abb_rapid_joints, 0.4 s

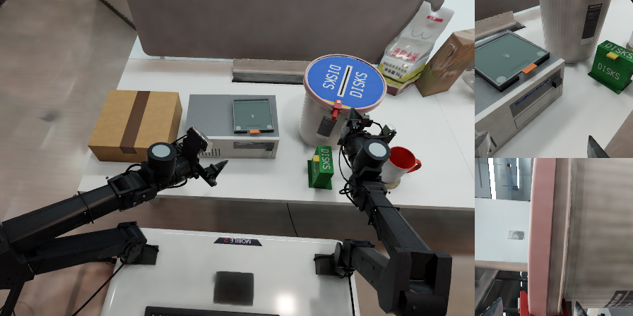R joints -1 58 25 35 -3 90, 363 -305 257, 100 1 1, 1 0 -100, 41. L joints -49 48 33 -4 -3 2, 231 71 224, 66 -67 -34, -71 -70 0, 68. Camera -186 -9 864, 54 3 -84, 6 -100 1
T_ROB_R: MoveAbsJ [-1.3,57.8,25.2,34.8,-2.6,90.0], vmax, fine, tool0;
T_ROB_R: g_MoveTo 41.5;
T_ROB_L: MoveAbsJ [-48.9,48.3,33.4,-3.6,-2.9,1.9], vmax, fine, tool0;
T_ROB_L: g_MoveTo 68.5;

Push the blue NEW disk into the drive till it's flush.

T_ROB_R: MoveAbsJ [-2.6,38.6,25.6,8.8,-3.8,79.8], vmax, fine, tool0;
T_ROB_R: g_MoveTo 69.7;
T_ROB_L: g_MoveTo 69.6;
